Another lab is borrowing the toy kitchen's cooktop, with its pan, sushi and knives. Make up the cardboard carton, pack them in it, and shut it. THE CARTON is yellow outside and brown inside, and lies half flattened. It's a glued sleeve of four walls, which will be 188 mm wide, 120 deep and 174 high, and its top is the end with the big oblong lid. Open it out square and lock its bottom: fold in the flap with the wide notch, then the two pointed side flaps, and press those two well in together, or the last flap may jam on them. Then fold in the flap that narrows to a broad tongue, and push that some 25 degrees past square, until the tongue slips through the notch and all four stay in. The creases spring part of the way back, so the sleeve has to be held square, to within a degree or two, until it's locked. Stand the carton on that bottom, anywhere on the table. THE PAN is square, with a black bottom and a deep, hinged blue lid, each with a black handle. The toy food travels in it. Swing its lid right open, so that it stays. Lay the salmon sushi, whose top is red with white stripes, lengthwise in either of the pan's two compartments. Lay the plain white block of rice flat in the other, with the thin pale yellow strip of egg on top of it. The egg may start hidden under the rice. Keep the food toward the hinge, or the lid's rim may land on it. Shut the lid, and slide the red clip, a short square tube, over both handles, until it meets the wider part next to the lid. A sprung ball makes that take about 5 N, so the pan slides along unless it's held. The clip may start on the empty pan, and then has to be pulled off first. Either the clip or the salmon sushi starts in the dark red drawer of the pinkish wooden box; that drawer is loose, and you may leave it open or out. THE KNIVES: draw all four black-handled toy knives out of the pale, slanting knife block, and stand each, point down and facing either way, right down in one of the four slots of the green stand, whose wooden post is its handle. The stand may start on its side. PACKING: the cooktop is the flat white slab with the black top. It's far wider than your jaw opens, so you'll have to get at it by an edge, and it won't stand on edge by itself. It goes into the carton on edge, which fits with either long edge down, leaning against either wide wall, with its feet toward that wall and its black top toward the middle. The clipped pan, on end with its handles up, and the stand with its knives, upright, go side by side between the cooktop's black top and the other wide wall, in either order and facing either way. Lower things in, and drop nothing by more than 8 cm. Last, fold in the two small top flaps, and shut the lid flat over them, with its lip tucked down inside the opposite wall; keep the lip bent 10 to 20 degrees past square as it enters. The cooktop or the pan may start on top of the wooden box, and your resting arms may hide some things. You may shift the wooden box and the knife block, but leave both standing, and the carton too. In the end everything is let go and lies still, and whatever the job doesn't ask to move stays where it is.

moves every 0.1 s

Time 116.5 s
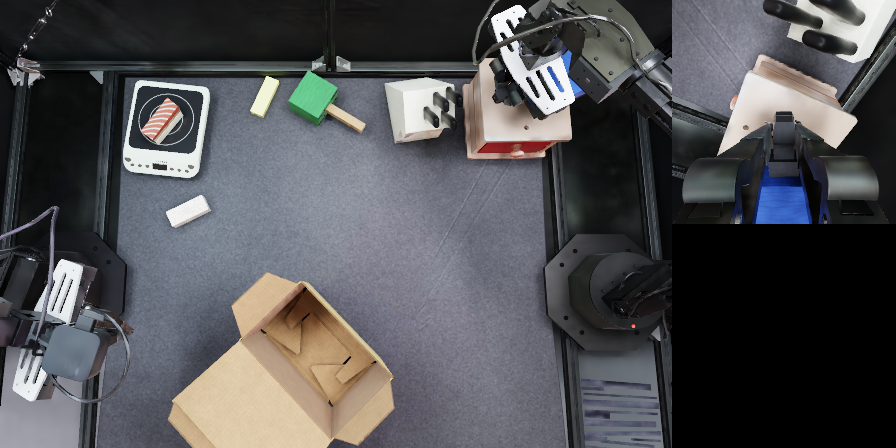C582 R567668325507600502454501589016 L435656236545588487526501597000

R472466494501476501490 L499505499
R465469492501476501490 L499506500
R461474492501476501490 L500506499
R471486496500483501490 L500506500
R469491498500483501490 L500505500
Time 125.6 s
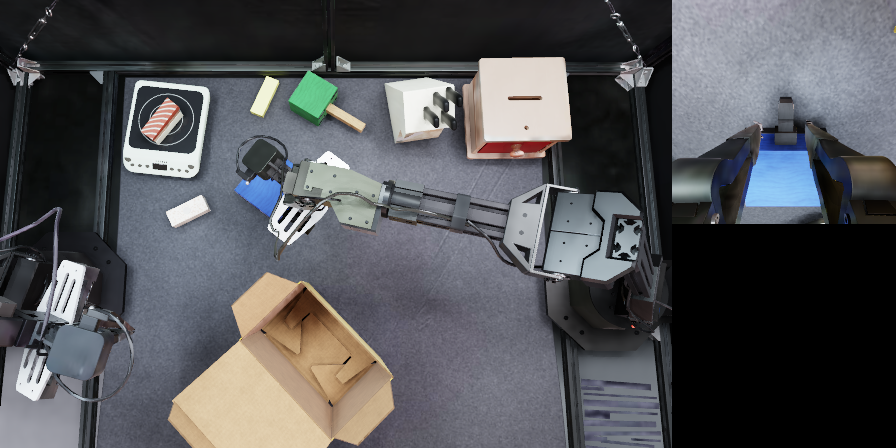C582 R490698286496600504440501420033 L435658236544589487526502597000

R496452496502497507500
R497444497503497507500
R496456498502498506500
R498456497502498507500
R500451496502497507500
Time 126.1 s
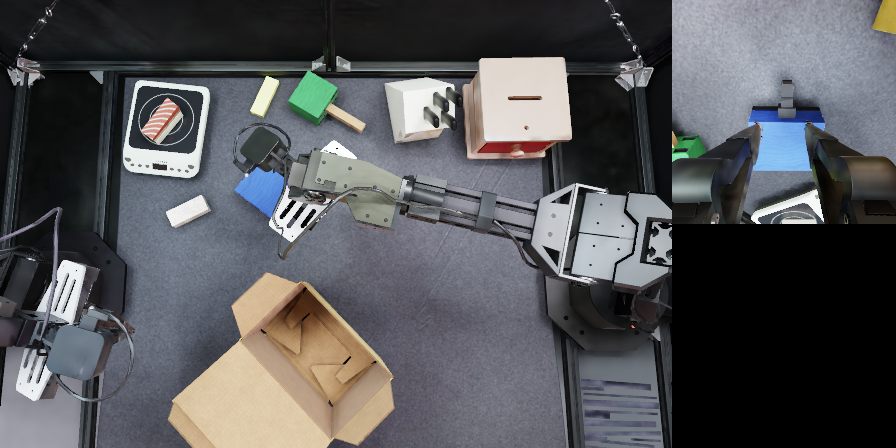C582 R491683286491599506441500419033 L435658236544589487526502597000

R502444496502497508500
R500458496501498506500
R502458496500498507500
R505455495499497507500
R507447494499497508500
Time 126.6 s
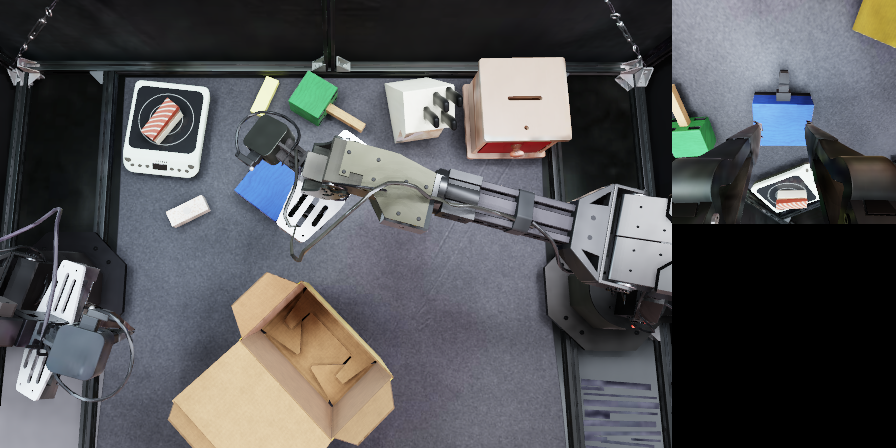C582 R493668285485599506444497417033 L435658236544589487526502597000

R506460497499498506500
R506459498499498507500 L509500508503500504514
R508456497498498507500 L519499516506501507508
R509447497499498508500 L526497522507500510505
R506460498499498507500 L520494516505499506500
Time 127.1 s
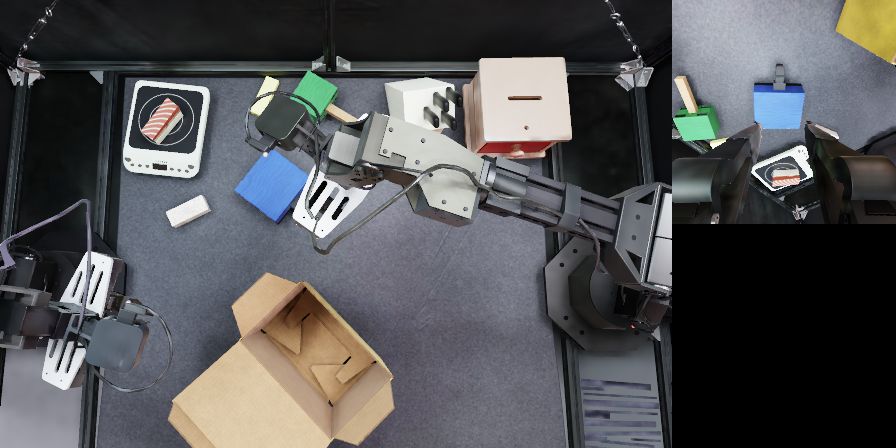C582 R498654283480598503446491416033 L440660241534594492527498596007

R507462494500498507500 L521493517504500506506
R510460490500497507500 L526492521505503507506
R513452488501497508500 L530494528506502509500
R509463489501497506500 L521493520503501506500
R509464489501497507500 L521493519503501505507
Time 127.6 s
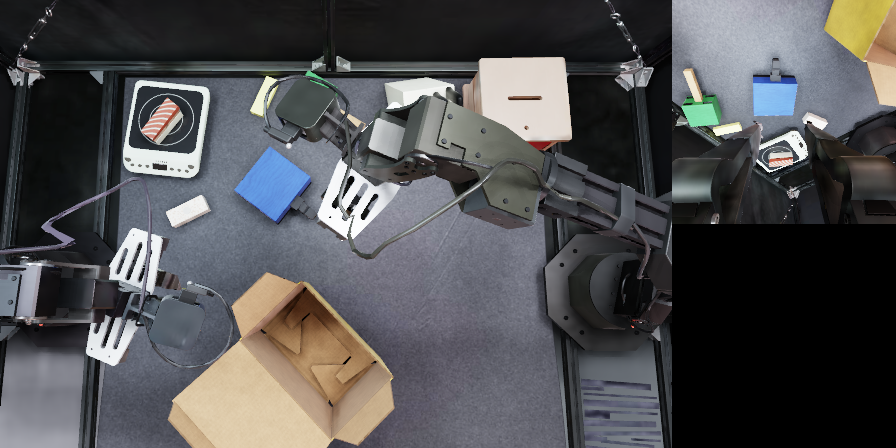C582 R503641281474596503447488416033 L449660249521598498531495595014

R511462486501496507500 L525493523503502506507
R513456483501495507500 L529494529504503508500
R509466486500496506500 L520494522503502505500
R511470481502495506500 L520494522503502505506
R515471477503494506500 L523495524503503506506
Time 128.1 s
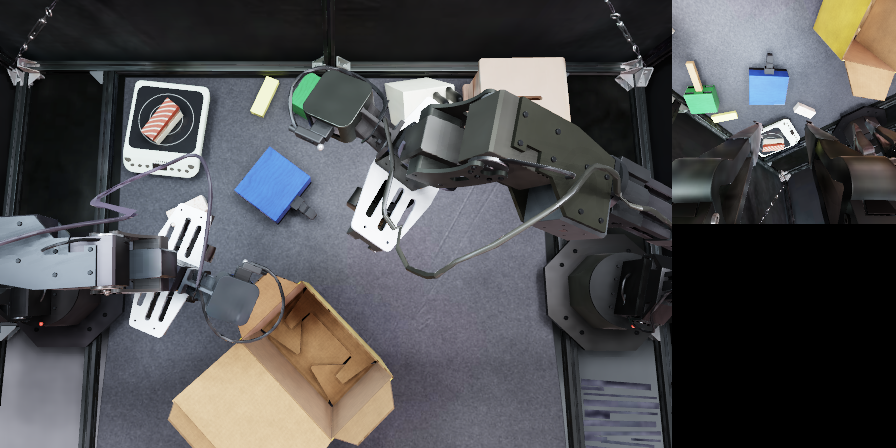C582 R508628277467594504451486414033 L459662258509600502536495593023

R520469470504492505500 L527496530503503508500
R514481478502493503500 L519494523502502504500
R516491476503492502500 L519495522502502504507
R520498471503490501500 L522497524502503506507
R523499463504488502500 L527498529503504507500
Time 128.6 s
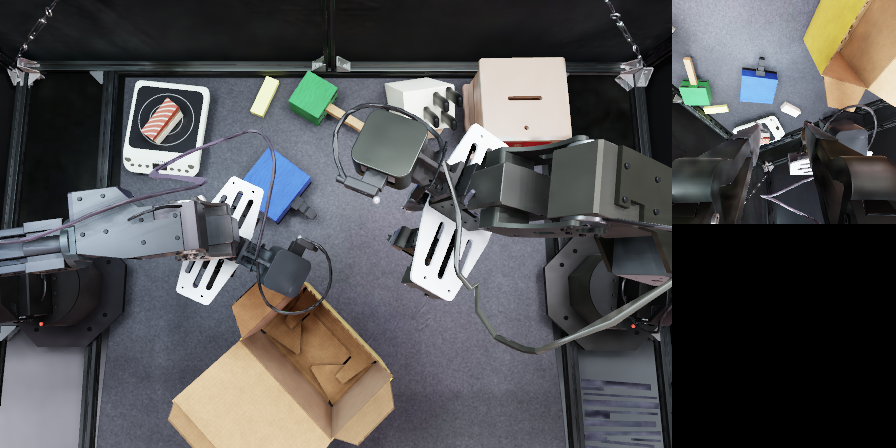C582 R517622266463593505461489409033 L469664267496600505542497591030

R515500472503491502500 L519496522502502504500
R515504474503491501500 L519498520502502503506
R518510474503489501500 L523501520502503504506
R523512467503486501500 L526504524503504506500
R516509474502489501500 L518499518502503504500
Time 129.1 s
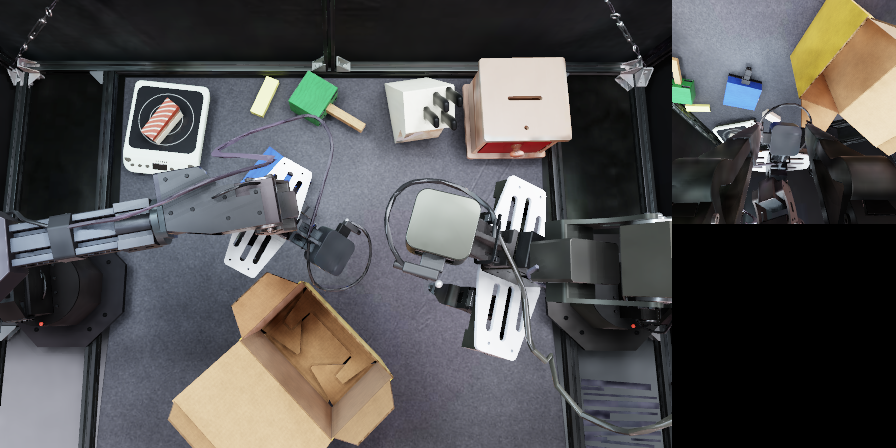C582 R526623255460592503475493403033 L478670275485599508547500588036

R517512477502489501500 L519501515503503504500
R519516476502488501500 L522506514504503505500
R523518471502486501500 L525511514504503507500
R516513477502489501500 L518504510503502504500
R516516478502488500500 L514507506504504504500
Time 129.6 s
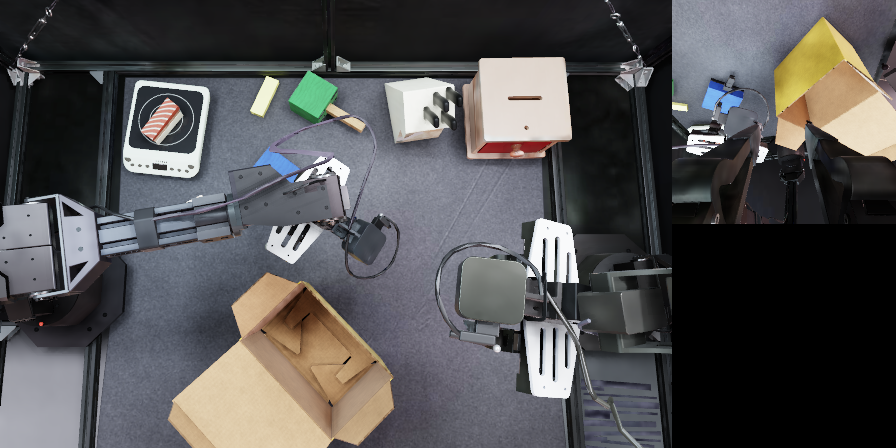C582 R536628246458591500490495401033 L486679281474596512550503586036

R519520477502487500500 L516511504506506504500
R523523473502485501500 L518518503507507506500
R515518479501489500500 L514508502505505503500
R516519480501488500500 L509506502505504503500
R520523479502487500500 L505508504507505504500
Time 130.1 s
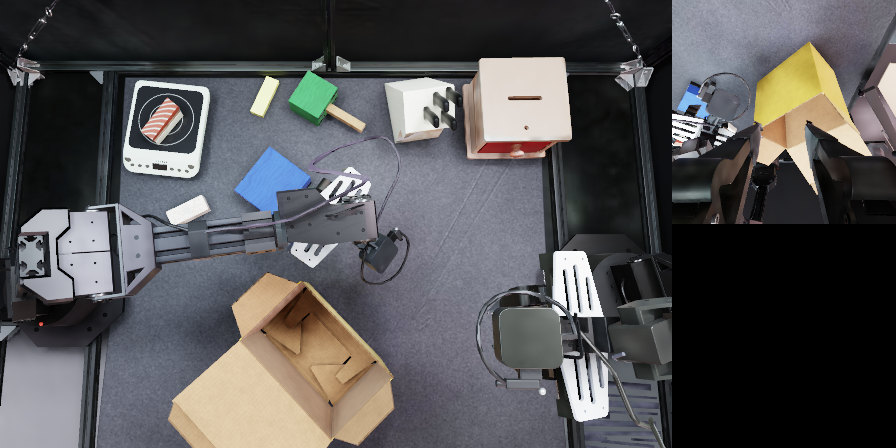C582 R545636238457590495506498400033 L491690283464591522556502583036

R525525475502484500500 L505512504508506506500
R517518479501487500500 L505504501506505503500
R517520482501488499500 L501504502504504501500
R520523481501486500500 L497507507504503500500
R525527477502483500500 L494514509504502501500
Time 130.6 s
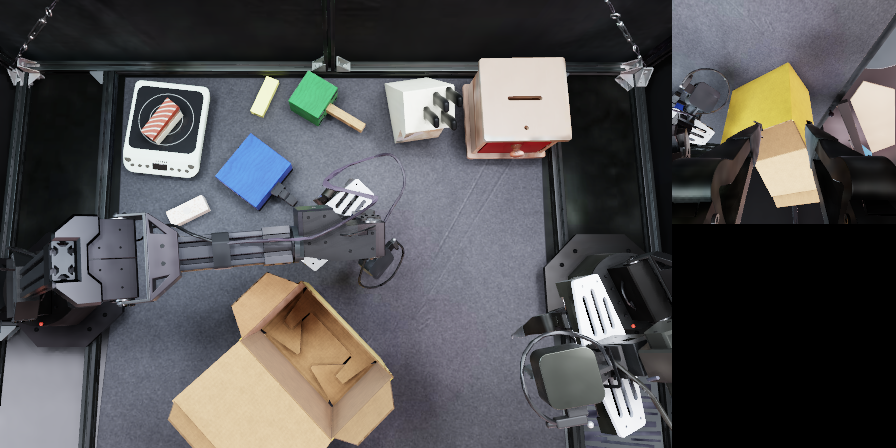C582 R556643230456589488525499403033 L490700284459586530562501579036

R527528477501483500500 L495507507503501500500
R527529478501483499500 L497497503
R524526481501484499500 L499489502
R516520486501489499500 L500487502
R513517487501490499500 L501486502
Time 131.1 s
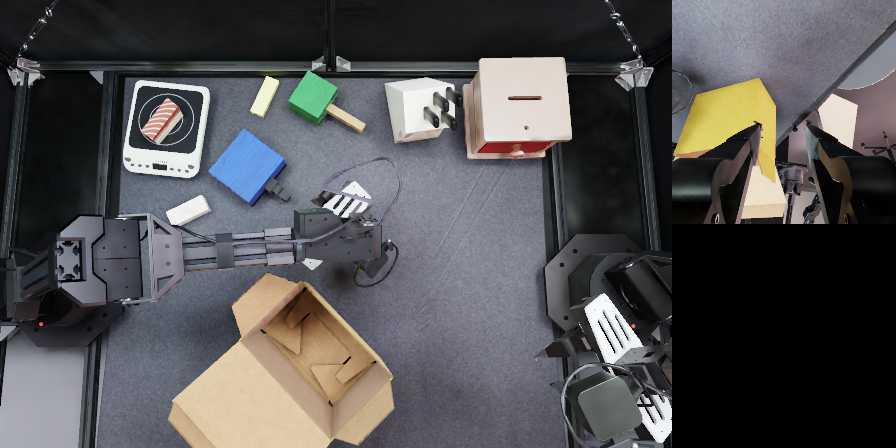C582 R566652223457588479544500410033 L489704285458585532562501578036

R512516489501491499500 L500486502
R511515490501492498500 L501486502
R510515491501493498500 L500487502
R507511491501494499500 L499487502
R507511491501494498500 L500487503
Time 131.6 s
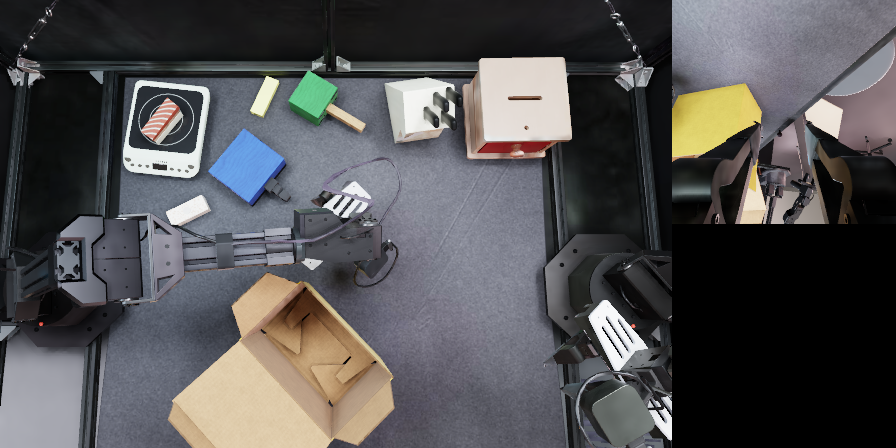C582 R571656221459588475552500415033 L489704285458585532562501578036

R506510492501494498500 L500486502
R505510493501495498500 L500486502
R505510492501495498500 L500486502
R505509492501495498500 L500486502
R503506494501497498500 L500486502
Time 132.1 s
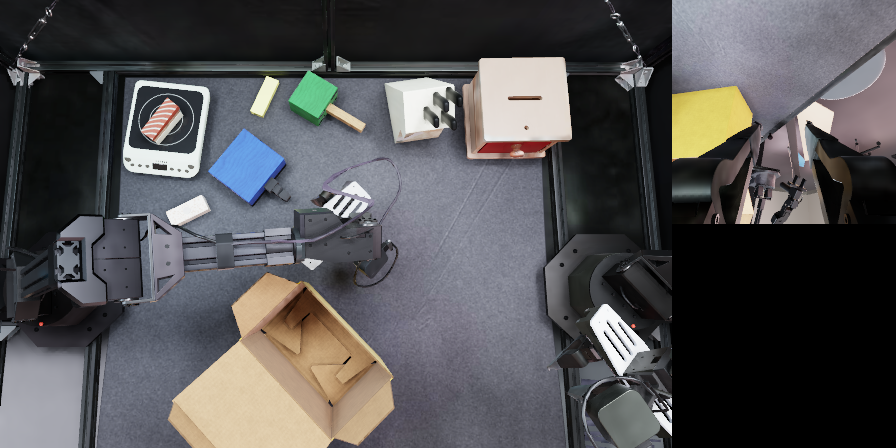C582 R574658220460588473556500417033 L489704285458585532562501578036

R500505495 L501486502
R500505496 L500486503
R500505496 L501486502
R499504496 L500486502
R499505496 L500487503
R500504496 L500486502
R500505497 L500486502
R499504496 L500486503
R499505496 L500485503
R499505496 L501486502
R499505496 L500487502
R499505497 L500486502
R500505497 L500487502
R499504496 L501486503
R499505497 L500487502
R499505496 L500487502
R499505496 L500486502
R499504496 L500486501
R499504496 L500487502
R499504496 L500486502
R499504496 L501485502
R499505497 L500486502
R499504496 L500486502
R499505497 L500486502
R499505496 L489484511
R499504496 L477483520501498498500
